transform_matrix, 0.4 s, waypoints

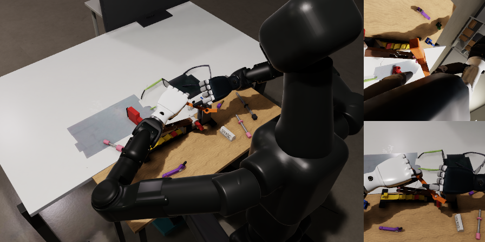R 400 15 203, 17 79 -59, -47 59 66, 40, tips -31 80 171, -33 139 178, -33 99 117, -52 101 114, -69 103 109. L 427 43 211, 42 -65 -63, 7 -67 74, 9, tips -7 94 171, -7 128 182, 6 98 122, 25 101 123, 44 103 122. Camera -267 552 1054, 55 -39 -74, -58 -81 0
right matrix: -0.868 -0.465 0.174 0.400 -0.158 0.590 0.792 0.015 -0.471 0.660 -0.585 0.203; gripper: 0.040; thumb: -0.031 0.080 0.171; index: -0.033 0.139 0.178; middle: -0.033 0.099 0.117; ring: -0.052 0.101 0.114; little: -0.069 0.103 0.109
left matrix: 0.904 0.069 0.421 0.427 0.354 -0.673 -0.650 0.043 0.238 0.737 -0.633 0.211; gripper: 0.009; thumb: -0.007 0.094 0.171; index: -0.007 0.128 0.182; middle: 0.006 0.098 0.122; ring: 0.025 0.101 0.123; little: 0.044 0.103 0.122

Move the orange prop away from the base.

right matrix: -0.866 -0.469 0.176 0.404 -0.151 0.579 0.801 0.029 -0.478 0.667 -0.572 0.200; gripper: 0.046
left matrix: 0.904 0.070 0.422 0.427 0.355 -0.672 -0.650 0.043 0.238 0.737 -0.633 0.210; gripper: 0.000; index: -0.007 0.129 0.182
